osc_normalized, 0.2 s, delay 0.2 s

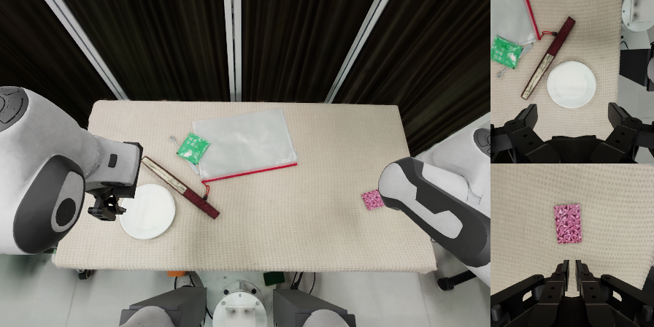R 383 -418 160, 1 1 -100, -97 -22 -1, 10. L 337 249 317, 3 1 -100, -100 2 -3, 85. Camera 187 -7 874, 36 -1 -93, 2 -100 1

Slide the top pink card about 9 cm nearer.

[0.017, -0.045, -0.163, 0.002, -0.008, 0.013, 0.99, 0.000, 0.000, 0.000, 0.000, 0.000, 0.000, -1.00]
